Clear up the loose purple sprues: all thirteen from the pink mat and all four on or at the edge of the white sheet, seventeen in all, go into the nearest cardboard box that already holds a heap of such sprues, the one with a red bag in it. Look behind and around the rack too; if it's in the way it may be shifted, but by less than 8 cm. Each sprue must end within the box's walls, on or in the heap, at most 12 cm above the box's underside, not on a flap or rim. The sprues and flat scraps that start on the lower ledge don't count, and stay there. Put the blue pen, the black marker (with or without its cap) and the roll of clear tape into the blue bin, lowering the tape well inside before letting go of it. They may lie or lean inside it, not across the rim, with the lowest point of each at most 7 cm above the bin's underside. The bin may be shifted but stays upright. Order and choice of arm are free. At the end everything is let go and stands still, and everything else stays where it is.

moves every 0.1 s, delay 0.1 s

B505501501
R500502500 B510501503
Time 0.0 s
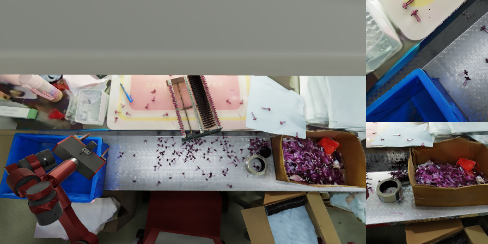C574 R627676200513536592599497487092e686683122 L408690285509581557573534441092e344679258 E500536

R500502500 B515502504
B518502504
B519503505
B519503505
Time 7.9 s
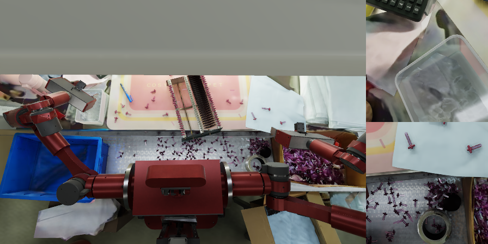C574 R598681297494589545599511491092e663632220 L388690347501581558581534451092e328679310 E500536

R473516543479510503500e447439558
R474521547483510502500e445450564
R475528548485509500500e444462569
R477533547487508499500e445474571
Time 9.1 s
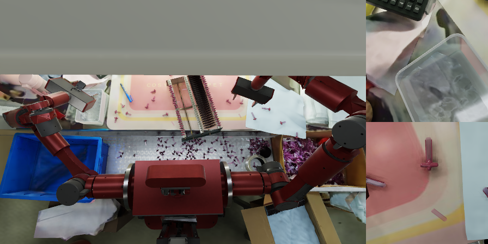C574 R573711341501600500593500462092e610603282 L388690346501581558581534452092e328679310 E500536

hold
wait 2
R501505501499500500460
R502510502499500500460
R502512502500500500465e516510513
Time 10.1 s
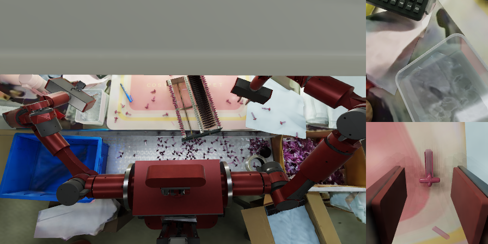C574 R573717342500600500592500462033e615607288 L388690346501581558581534452092e327679310 E500536

R500507500e518512512
R501505500
R500505500
R500503500500500500467
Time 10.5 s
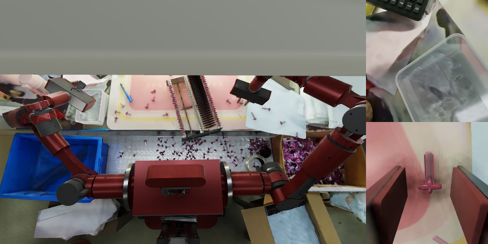C574 R574720343501600500592500462033e619610291 L388690346501581558581534452092e327679310 E500536

R500501500499500500467e505504503
R500500500500500500484e505504503
R500500500500500500484
R500500500500500500484
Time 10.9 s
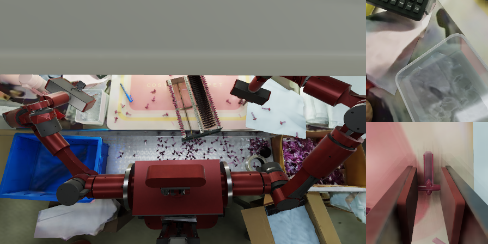C574 R573720343501600500592499462016e620610292 L388690346501581558581534452092e327679310 E500536

R500494500
R500488500
R500489499
R500489500e509503499
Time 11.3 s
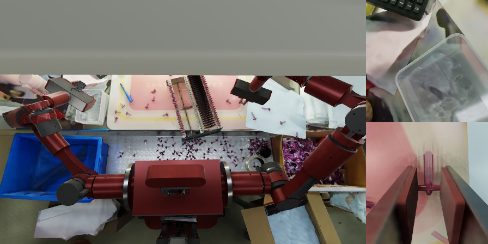C574 R574717342501600500592499462016e620610291 L388690346501581558581534452092e327679310 E500536

R500487500e510504500
R500489500
R500495500
hold
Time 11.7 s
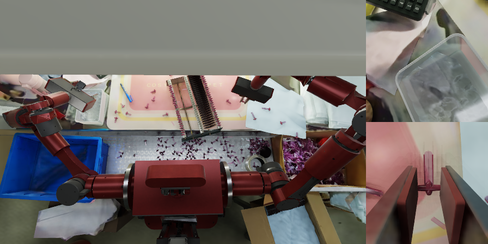C574 R573713342501600500593499462016e623610290 L388690346501581558581534452092e327679310 E500536

hold
hold
R520498486497499498490e508497489
R565493447490497492490e526492460
R599489401481496490490e543491430
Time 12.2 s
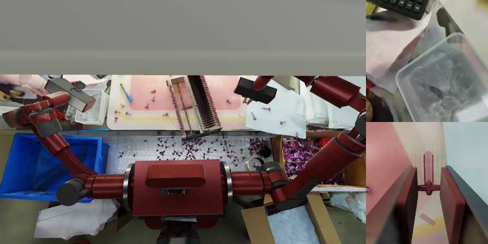C574 R586711333507600493593491465016e629610280 L387690346501581558581534452092e327679309 E500536

R600489373475496494490e550498414
R574493377475496501490e545508422
R539496417483497504490e530510447
R512499469494499502490e511505480
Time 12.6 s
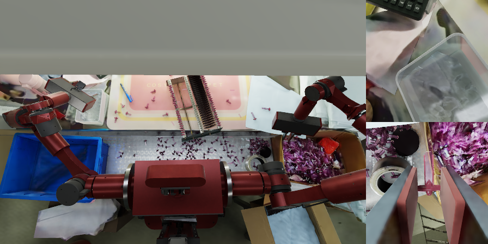C574 R618708289512592463594478476016e644609256 L388690347501581558581534452092e327679310 E500536

R502500495
hold
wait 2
R511507495501498501490e509505489
R535525482505493504490e530522463
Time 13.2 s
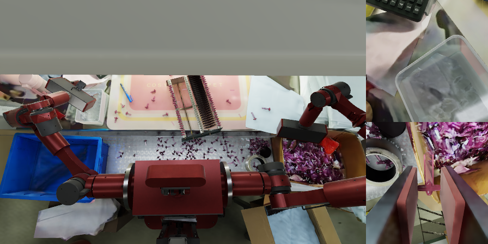C574 R622709283512591461595479478016e651615246 L388690347501581558581534452092e328679310 E500536

R551549469508487508490e550544439
R544566465509482511490e555562435
R526567472509480511490e547566448
R510547484506485508490e530549469
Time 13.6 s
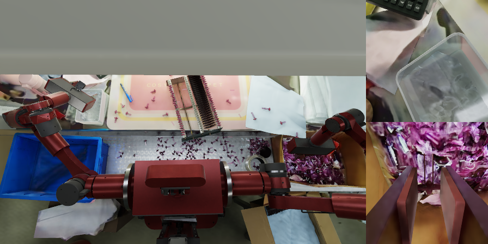C574 R640730272508596473600492498016e665628230 L387690346501581558581534452092e327679310 E500536

R502519495502494503490e512521490
R500504500
hold
hold
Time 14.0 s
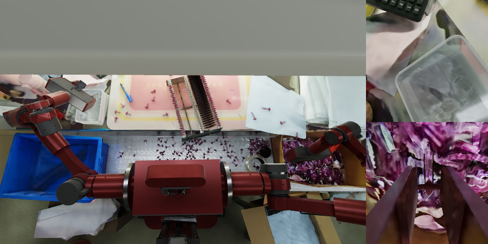C574 R641739268505597476600497507016e672639223 L388690347501581558581534451092e328679310 E500536

hold
hold
R500499500501500500520
R500498500500500500520
R500499500500500500508
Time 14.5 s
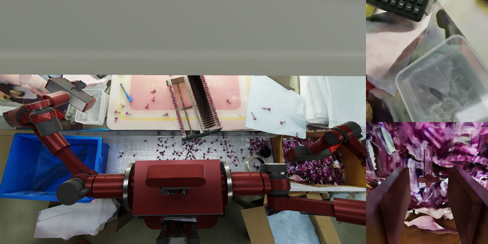C574 R641739269505597476600496507036e672639222 L388690347501581558581534451092e328679310 E500536

hold
hold
hold
R500489503499500499500e494489506
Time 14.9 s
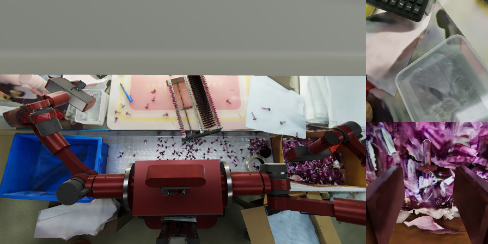C574 R641739269505597477600496507036e671637224 L388690347501581558581534451092e328679310 E500536

R497463512495497497500e478463523
R487439525490493495500e460440546
R471434535488489496500e449437564
R459446535489487498500e448450564
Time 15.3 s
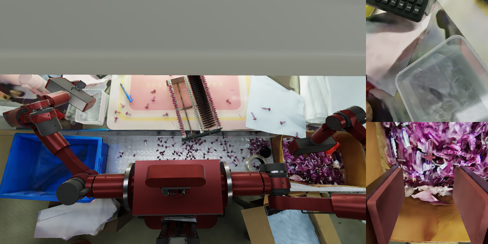C574 R636720277511594468599493515036e661623235 L388690347501581558581534451092e328679310 E500536

R466467524491490499500e462470547
R486488510496496500500e484489520
R498498501
hold
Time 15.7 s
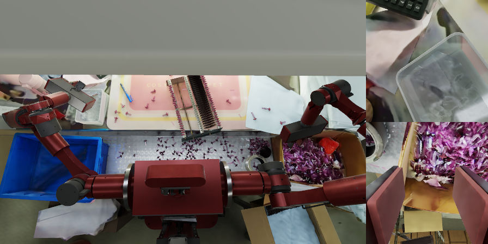C574 R625708286517590461596494527036e646610254 L387690346501581558581534452092e327679310 E500536

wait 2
R492498517503496501500e491495509
R467495560510485503500e471486535
R430494604516473507500e448482564
R391500623517464512500e431489583
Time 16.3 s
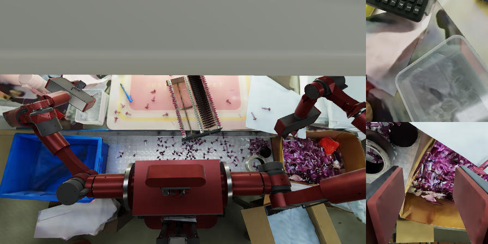C574 R615707303518595473591495542036e638608261 L388690347501581558581534451092e328679310 E500536

R363509612515460515500e424501585
R416509557508477509500e455504548
R427510535505483508500e465509535
R425508534505482509500e466511534
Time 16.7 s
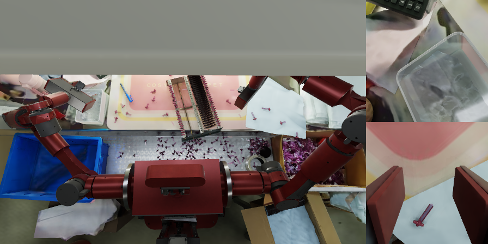C574 R569709340506600497563498578036e614607288 L387690346501581558581534452092e327679309 E500536

R462505514502492504500e483506517
R494503501
R500500500
hold
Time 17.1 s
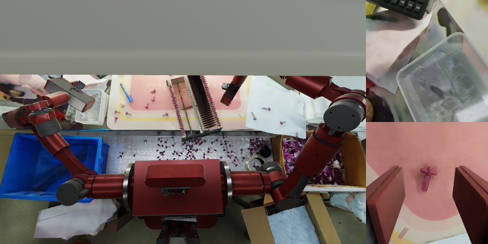C574 R555711346501600500554499584036e607609296 L387690346501581558581534452092e327679309 E500536

hold
R502506499500501500500
R504511499500502501500
R503507499e512507507
R502508499500502500500e512509509
R502511499500503500500
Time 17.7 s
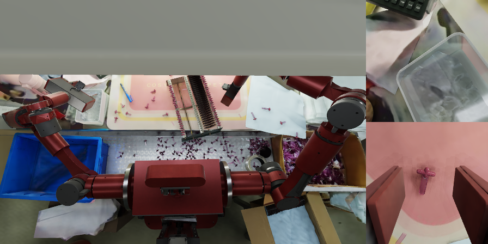C574 R556714346500600501557499582036e609611297 L387690346501581558581534452092e327679309 E500536

R501507499
R501507500
R501509500
R500508500e505507507
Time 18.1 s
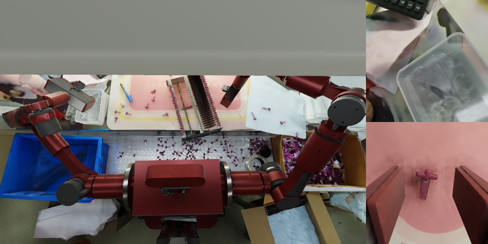C574 R556717345500600500557500582036e610612299 L387690346501581558581534452092e327679309 E500536

R500506500e506507507
R500505500
R500502500500501500464
R500500500500501500464
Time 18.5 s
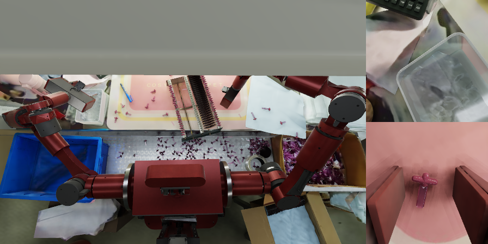C574 R556720345500600500558500582027e612614301 L387690346501581558581534452092e327679309 E500536

R500500500500500500484
R500500500500500500484
R500500500500500500484
R500494500
R500488500
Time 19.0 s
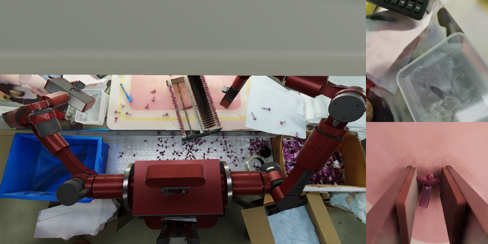C574 R556720345500600500558500581017e612614301 L387690346501581558581534452092e327679309 E500536

R500489499
R500488500
R500487500
R500489500
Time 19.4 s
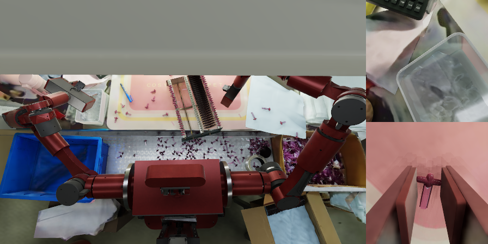C574 R556715345500600500558500581017e612613299 L387690346501581558581534452092e327679309 E500536

R500495500e505503501
Re505504503
hold
hold
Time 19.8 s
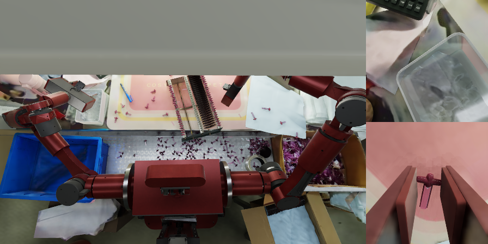C574 R556713345500600500558500581017e614613298 L387690346501581558581534452092e327679309 E500536

hold
R516498496500502498490e507498494
R557492482498507492490e525492475
R602486459495513486490e545489452
R629484432493518483490e562493431
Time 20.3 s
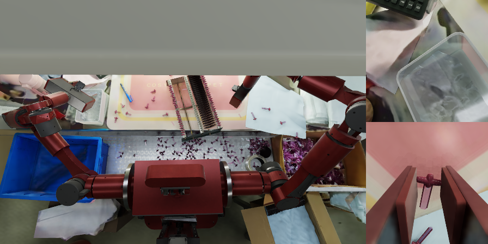C574 R580710337512599496566495575017e625612286 L387690346501581558581534452092e327679309 E500536

R635488405489521483490e570503416
R620498387486521487490e570518412
R593509384485517491490e565532417
R567516394485512494490e554540430
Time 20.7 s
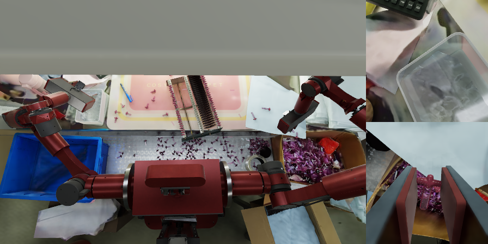C574 R629708298528592474582490556017e649614259 L387690346501581558581534452092e327679309 E500536

R541516419488508497490e539537450
R521511452492504499490e523526471
R507505483497501500490e509510490
R501501498
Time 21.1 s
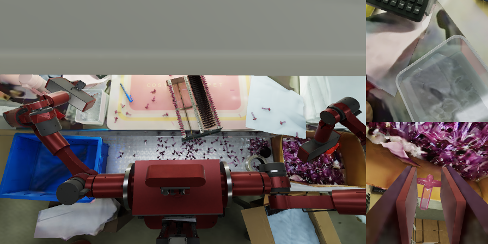C574 R646713268529585457588495548017e665627239 L388690347501581558581534451092e327679310 E500536

hold
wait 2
R506516502502504500490e508509499
R518551506506513502490e524531497
R524575505508518504490e534547494
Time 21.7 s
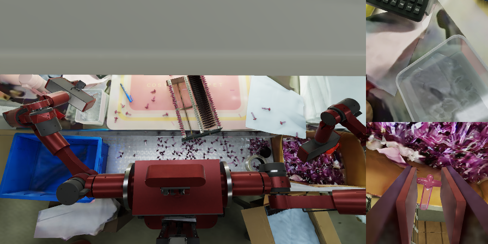C574 R650723269525587458592493539017e669632238 L388690347501581558581534452092e327679310 E500536

R516563501505513503490e526540494
R506528499502505501490e511518498
R500505499
hold
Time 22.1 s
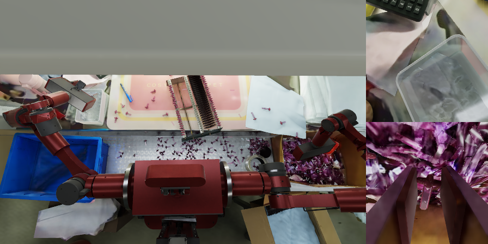C574 R654739270517590460596494528017e677643237 L388690347501581558581534452092e327679310 E500536

hold
hold
R500499500500500500520
R500498500500500500520
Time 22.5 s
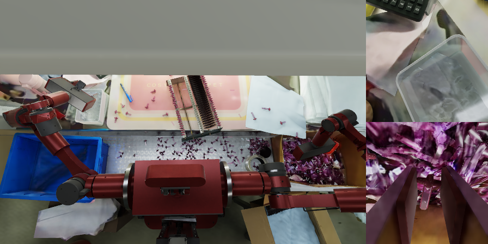C574 R654739270517590460596494528023e676643237 L388690347501581558581534452092e327679310 E500536

R500499500500500500508
hold
hold
hold
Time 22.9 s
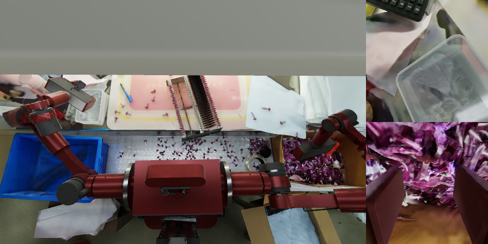C574 R654738270517590461596494528037e675640239 L388690347501581558581534452092e327679310 E500536

hold
R502489498496505498500e496491507
R505462494487516491500e483470525
R500433497479526483500e467451548
R488421508477527480500e457449564
R479430519480521481500e456461564
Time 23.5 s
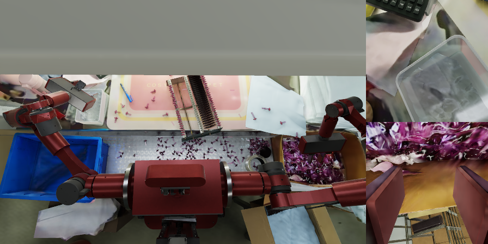C574 R653714270517573433597476498037e666628252 L388690347501581558581534452092e327679310 E500536

R481455517486512488500e469479547
R491483508494504495500e487493520
R498498501
hold
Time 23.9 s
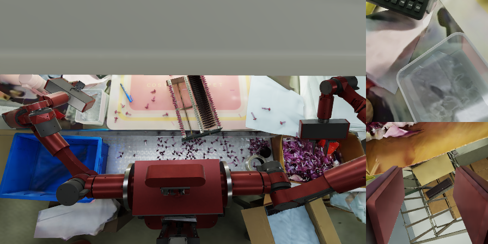C574 R647702275517562424593464492037e655620267 L387690346501581558581534452092e327679309 E500536

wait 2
R499501511503500498500e496498504
R496503541512499492500e485492517
R488505580523498486500e469486534
R473506616532496483500e453485550
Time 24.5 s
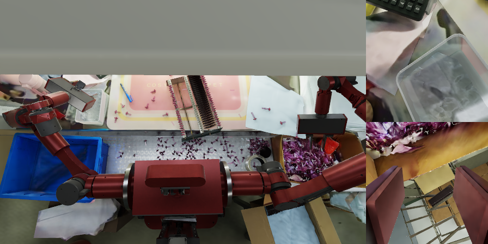C574 R645704292525573436589456485037e647618275 L388690347501581558581534452092e327679310 E500536

R449506645538494485500e439489561
R417506658541493491500e429497567
R443504590524495497500e456500538
R426504583522494501500e454506535
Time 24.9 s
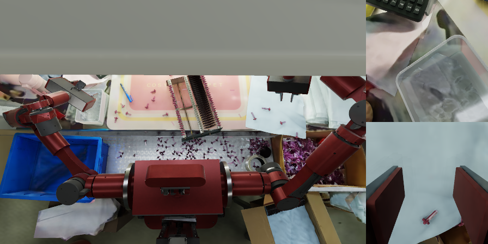C574 R621706344539590479584456469037e625615295 L387690346501581558581534452092e327679310 E500536

R374507618533493508500e432516551
R414506570519494506500e455511531
R410507552515495509500e457515527
R375508562520495515500e446522531
